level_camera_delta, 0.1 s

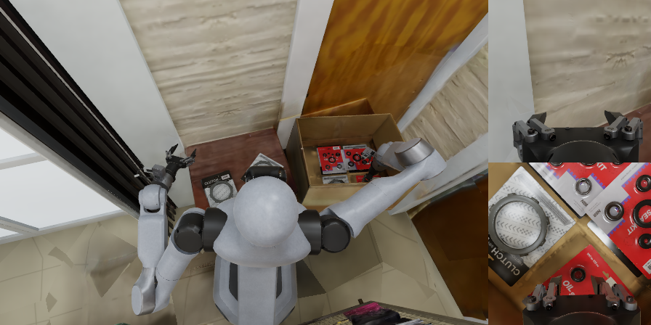R 621 1287 543, 4 100 1, 65 -3 76, 46. L -278 1010 597, 29 29 91, 96 -3 -29, 90. Camera 1165, -2 89 45, 100 2 0

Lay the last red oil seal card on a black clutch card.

R509499498500500500501
